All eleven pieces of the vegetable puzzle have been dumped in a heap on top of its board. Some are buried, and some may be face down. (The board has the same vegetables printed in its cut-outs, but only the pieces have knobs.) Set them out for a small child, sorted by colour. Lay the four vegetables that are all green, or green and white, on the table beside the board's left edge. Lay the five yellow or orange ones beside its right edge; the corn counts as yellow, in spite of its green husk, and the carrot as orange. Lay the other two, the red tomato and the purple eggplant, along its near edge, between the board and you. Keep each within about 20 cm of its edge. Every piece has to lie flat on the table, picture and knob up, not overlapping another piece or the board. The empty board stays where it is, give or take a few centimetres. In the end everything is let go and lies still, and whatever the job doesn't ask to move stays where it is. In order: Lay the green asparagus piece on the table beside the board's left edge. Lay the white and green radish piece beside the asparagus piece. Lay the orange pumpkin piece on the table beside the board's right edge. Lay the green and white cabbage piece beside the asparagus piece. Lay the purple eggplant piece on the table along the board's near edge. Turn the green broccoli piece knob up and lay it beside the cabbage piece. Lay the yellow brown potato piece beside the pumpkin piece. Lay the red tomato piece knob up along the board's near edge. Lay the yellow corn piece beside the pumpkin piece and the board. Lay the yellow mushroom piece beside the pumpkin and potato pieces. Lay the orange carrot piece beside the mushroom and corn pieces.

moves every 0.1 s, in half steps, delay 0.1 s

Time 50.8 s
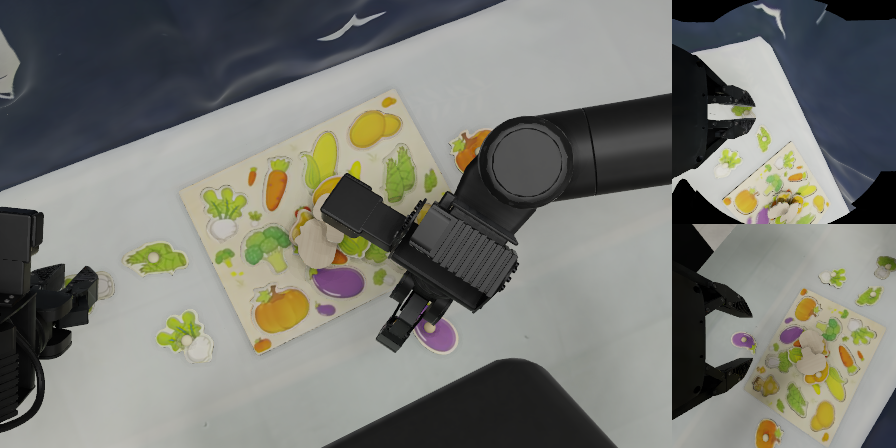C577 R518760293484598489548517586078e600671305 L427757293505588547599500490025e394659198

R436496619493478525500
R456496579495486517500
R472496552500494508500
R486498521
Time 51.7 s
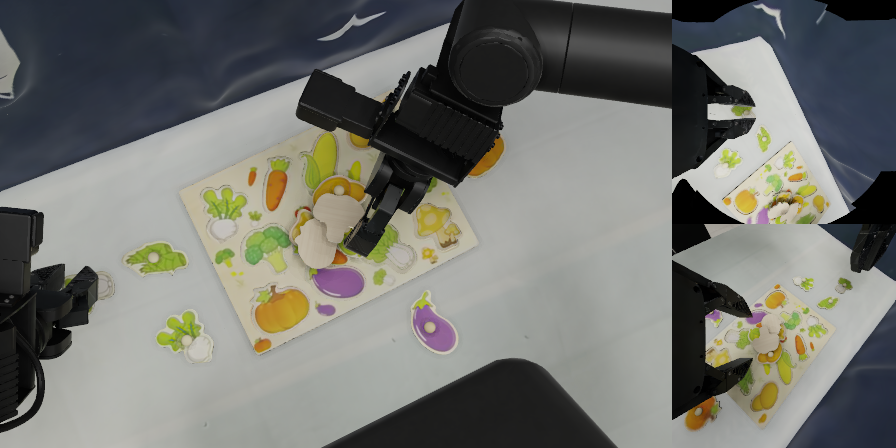C577 R508760311473595483533526591078e593668309 L427757293505588547599500490025e394659198

R476506503508470507500
R472508502512458508500
R465510498516446511500
R463514498518440511500
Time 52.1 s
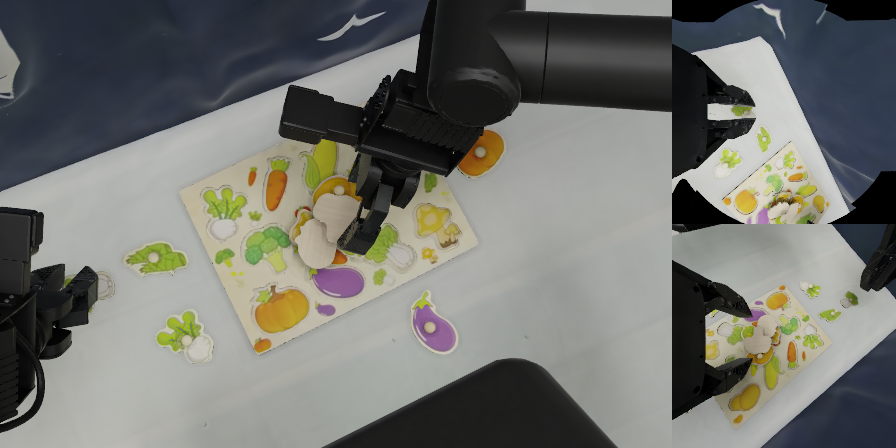C577 R503761313472595483510521597078e589667310 L427757293505588547599500490025e394659198

R471524492510458507500
R476532491505478504500
R485530496502492501500
R491524495
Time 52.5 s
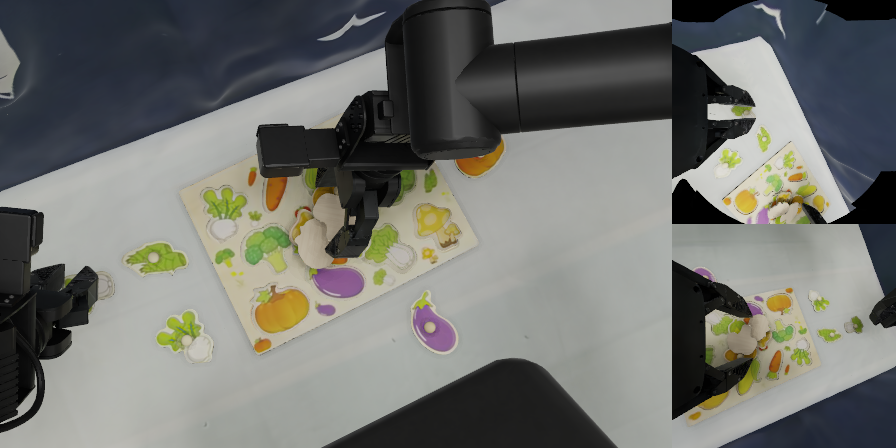C577 R497766312472594482485514598078e585666312 L427757293505588547599500490025e394659198

R497514497
R501508498
hold
hold
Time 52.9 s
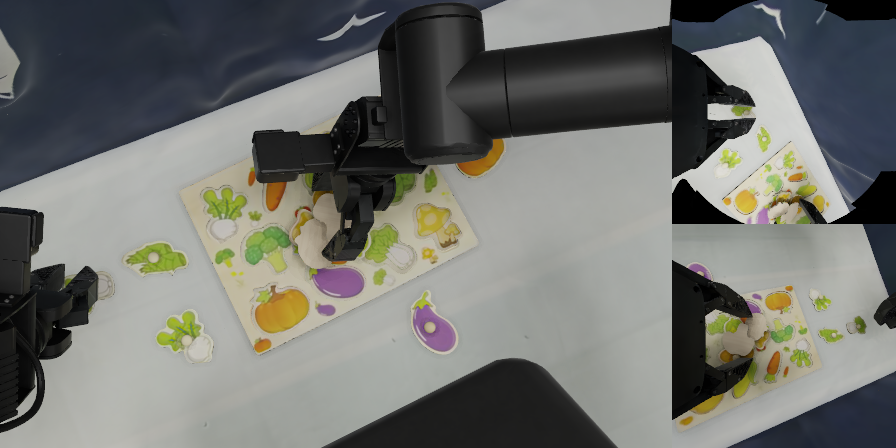C577 R496768312472594482484514598078e584667311 L427757293505588547599500490025e394659198

R501502498500500500470
R501502498500500500470
R501502498500500500477
R500500500502500501489
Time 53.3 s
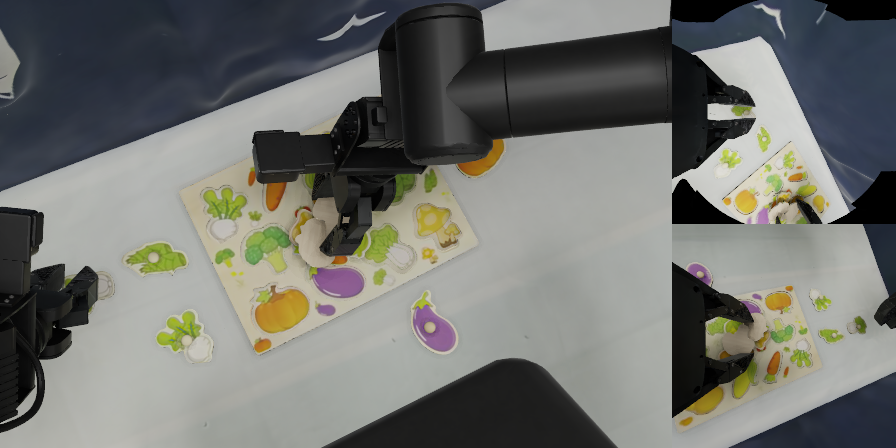C577 R496768312472594482484514598060e584667311 L427757293505588547599500490025e394659198

R500500500502500501489
R501502498500500500489
R501490498
R501478498
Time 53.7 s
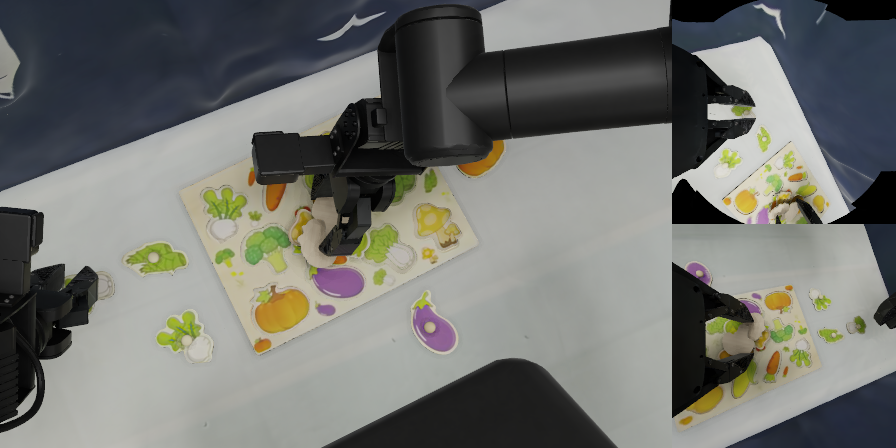C577 R496768312472594483484513598060e584666312 L427757293505588547599500490025e394659198

R508456502
R512436508
R518448511
R518468511
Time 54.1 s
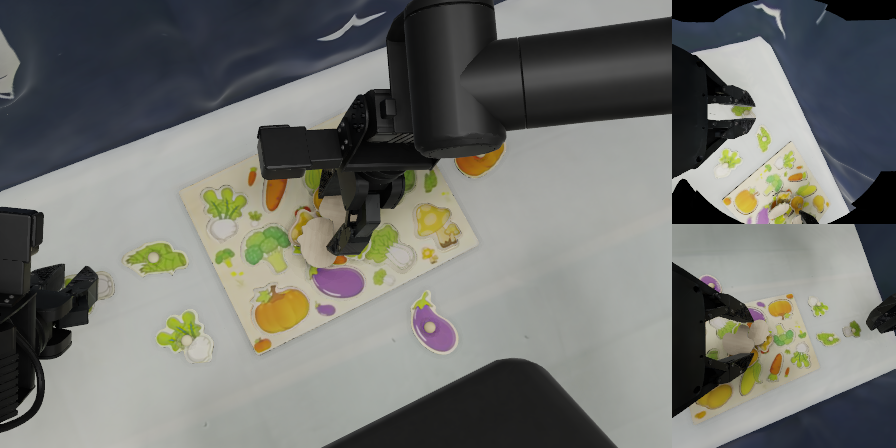C577 R499761311472594482484514598060e587664312 L427757293505588547599500490025e394659198

R513486506
R503492503
hold
hold
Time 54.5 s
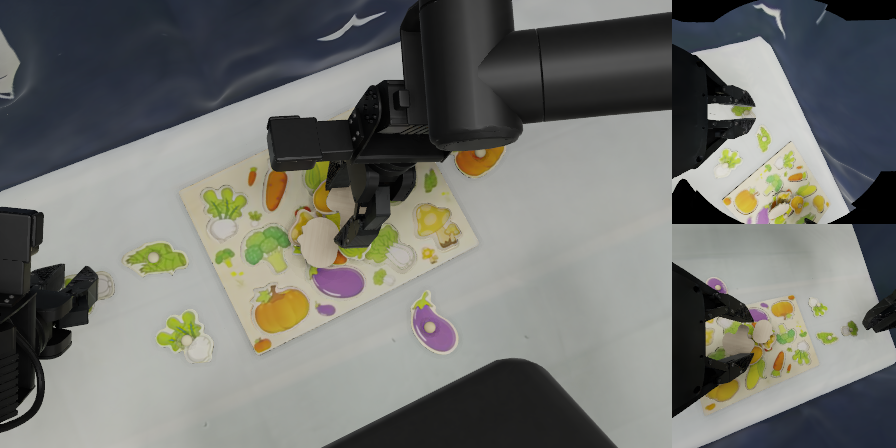C577 R500758312472594483484513598060e591661312 L427757293505588547599500490025e394659198

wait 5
R500490500501500504490 L510498501500502492500
R500480500500498508490 L521494500500502485500
R498470501501494525490 L539486501502504471500
R496464501503490540490 L562480503504506457500
R507466492502488551490 L577478501503508447500
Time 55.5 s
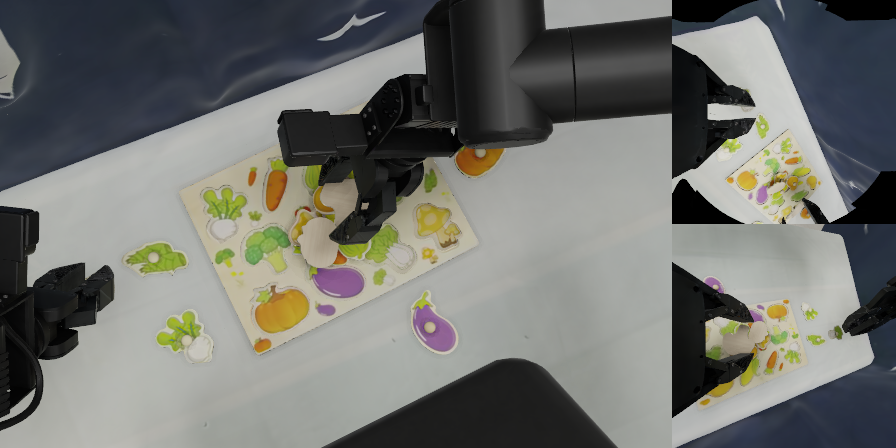C577 R498751313456588482478509597060e600660308 L437754294525584548597480485025e394659197

R506470485500486556490 L588478498503510440500
R509476482500484558490 L590476499503510438500
R508482479500484558490 L592478498502510436500
R508486479498486558490 L597482495500510435500
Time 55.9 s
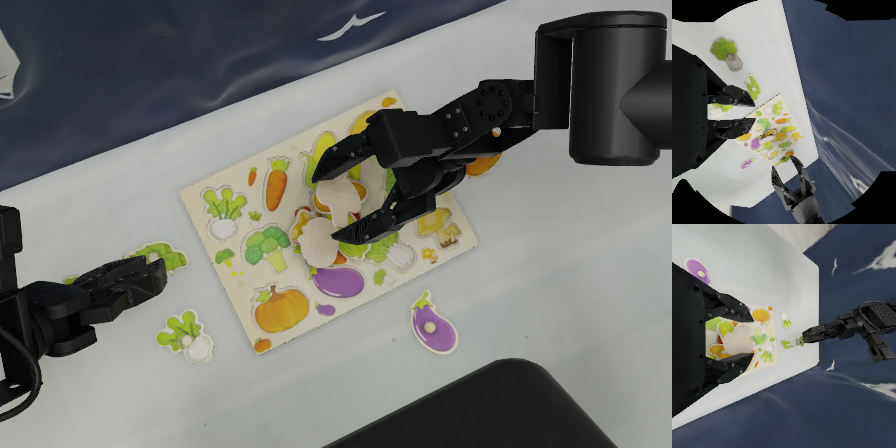C577 R496742310425561476464493593060e616663299 L456747294563562546576440476025e395662198

R509490478498486558490e505562468 L595484494501510438500
R505490474500486558490e480580475 L597482495502510436500
R500488473499486560490 L597482495500510435500e531576536
R496490472499486554490 L587488496500510444500e536578533
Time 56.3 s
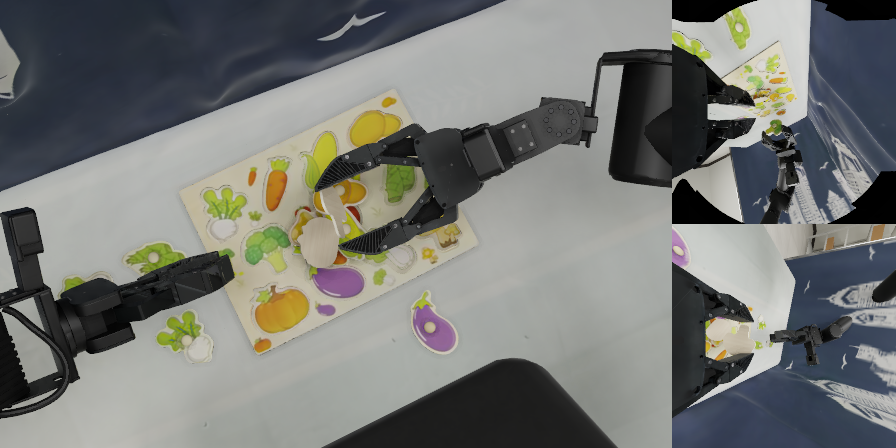C577 R497736306410529467461478589060e616673294 L473742294586530541544415470025e398670204

R495494474499488546490 L575486499500508450500
R493494479499492531490 L550492500502504465500
R496498486501496519490 L534498499500502479500
R497498495500500508490 L515502498498502491500
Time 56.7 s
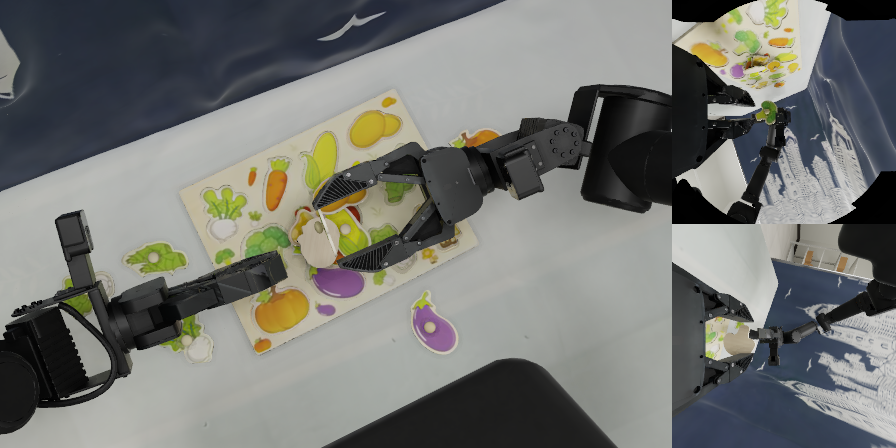C577 R496733300409501459462466586060e604688292 L487739294593501537514406468025e404682210

L507502498
hold
hold
hold
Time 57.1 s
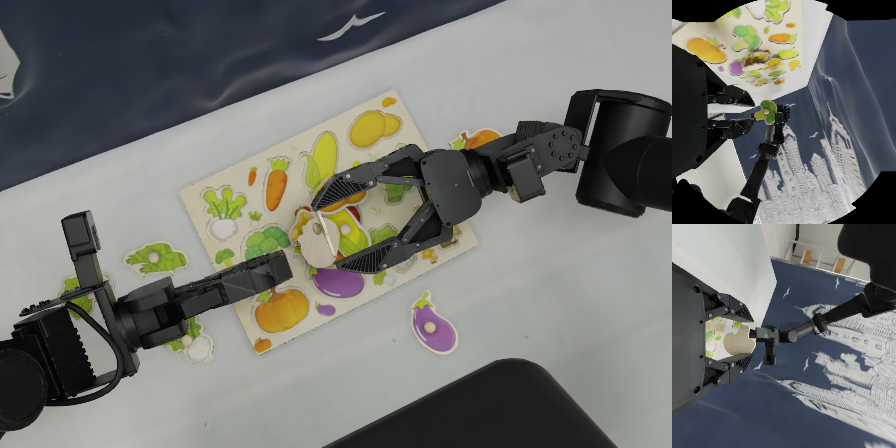C577 R495733300408500460462466586060e603689291 L488739294593500536512406468025e405683211

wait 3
L502498507
L504496516
L513492533503500497500
L522490548
L527488543
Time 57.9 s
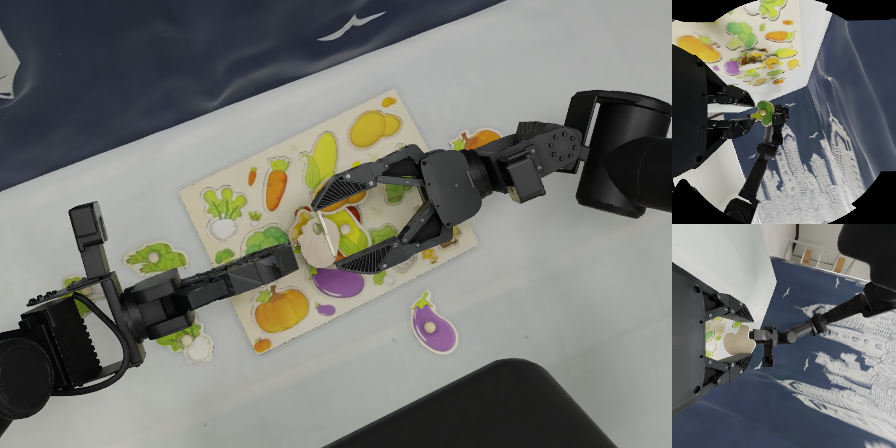C577 R495733300408500460462466586060e603690291 L491739298594498535510406468025e407685214

L527490535
L523496521
L519496514
L505496510
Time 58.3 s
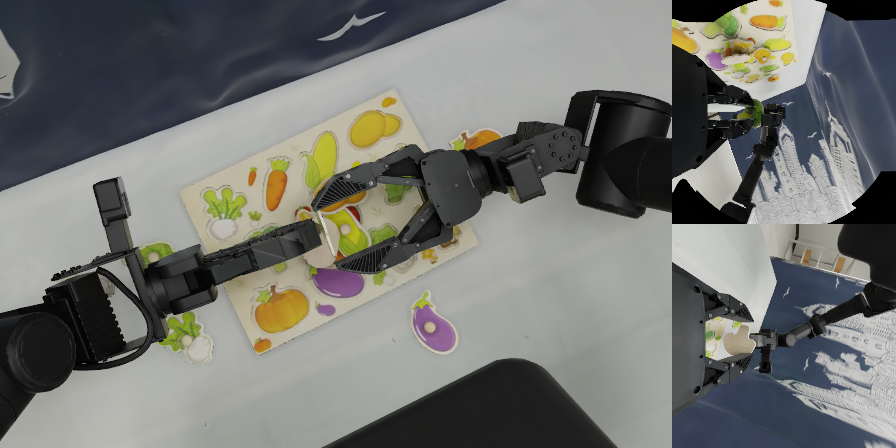C577 R495733300408500460462466586060e603690291 L495738302594498535510406467025e409687218

L500496506
L498496506
L498496506
L498496506
L498496506
L499498504
hold
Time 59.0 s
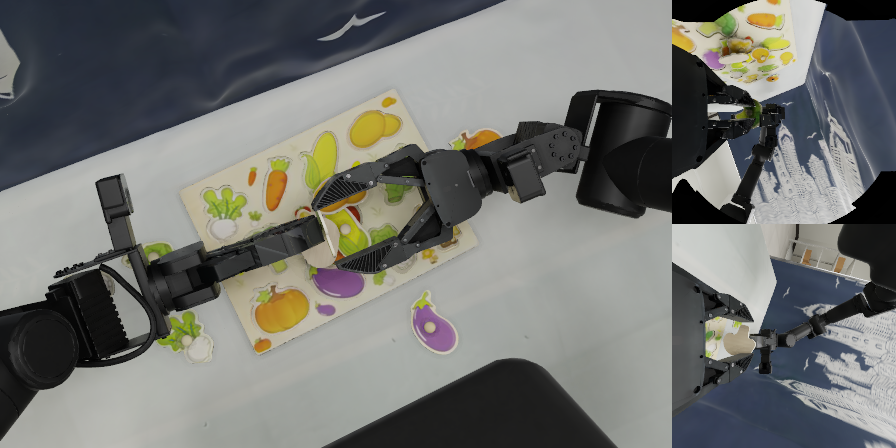C577 R495733300408500460462466586060e603690291 L496737303593498536511406467025e409687218

hold
hold
L500500500501500498475
L500500500501500498475
L502500501500500500483
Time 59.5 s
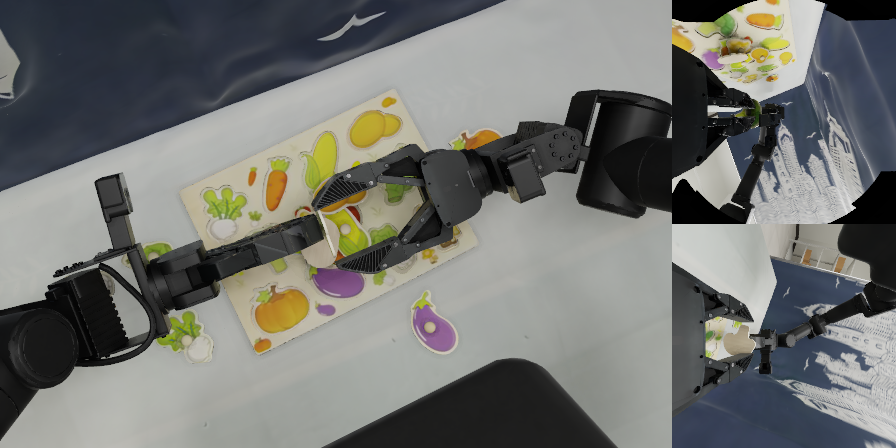C577 R495733300408500460462466586060e603689291 L496737303593498536510406467015e410687219

L502500499500500500488
L502500499500500500488
L501500498500500500488
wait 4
R501500498500500500516
R501500498500500500516
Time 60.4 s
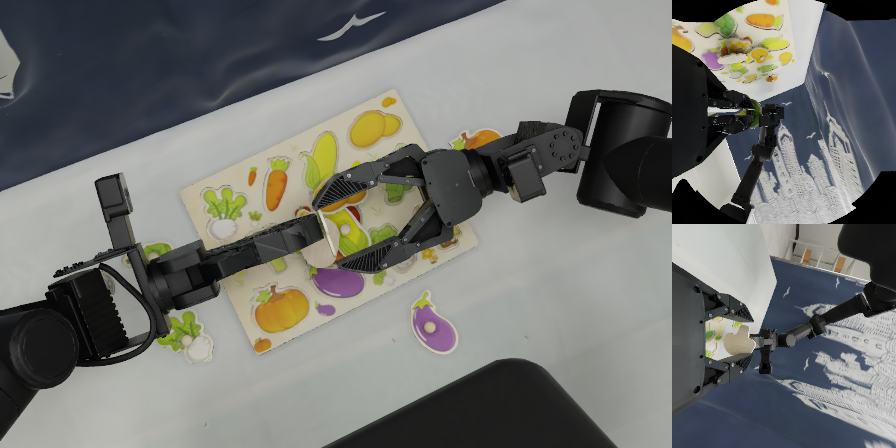C577 R495733300408500460462466586061e603689291 L496737304593498536511406467012e410687219

R500500500500500500513
R501500502500500500506
hold
hold
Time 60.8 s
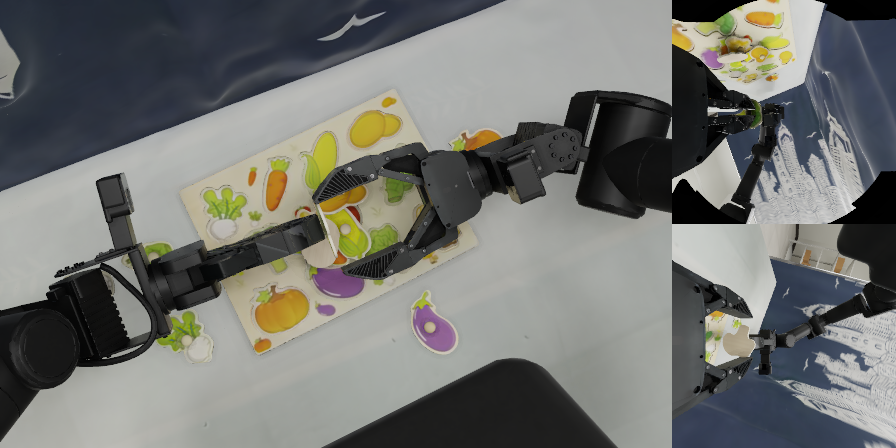C577 R495733300408500460462466586075e603689291 L496737303593498536510406467012e410687219

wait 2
R513500506
R526500512
R555504524497508489500 L487500496
R577508535494516477500 L476500491
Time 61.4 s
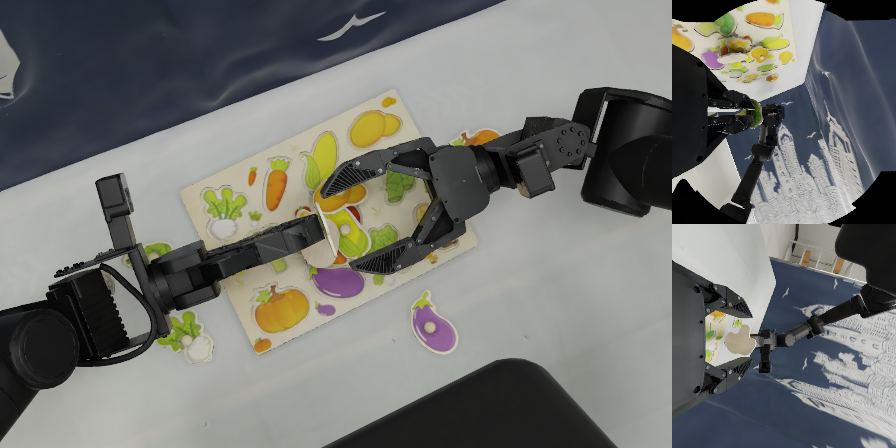C577 R500733302408501462463468587075e608685290 L495737303593497536510406467012e408686217

R590510541488526461500 L443510475496502513490
R586510540485532452500 L422518461493502525490
R582508534486534448500 L409524455487502544490
R570508531486534448500 L415530448483506558490
